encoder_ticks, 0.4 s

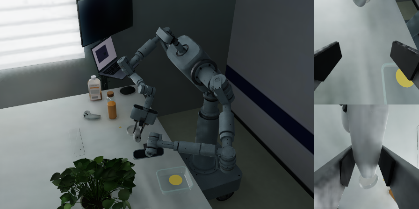R joints 13 109 10 -76 40 102 20, 536 81 154, 33 -4 -94, 86 -40 32, 36. L joints -10 32 -19 -97 -114 68 72, 565 330 179, -11 -67 -74, -99 16 0, 88. Base. Head 0 60. Camera 933 1509 1373, -29 -77 -56, -94 35 0
2197,3287,2162,1188,2508,3213,2272,36,1932,2413,1826,947,751,2826,2863,88,0,0,2048,2048,2729

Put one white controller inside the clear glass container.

2197,3287,2162,1188,2508,3213,2272,0,1736,2528,2068,963,615,2752,2922,87,0,0,2048,2047,2730
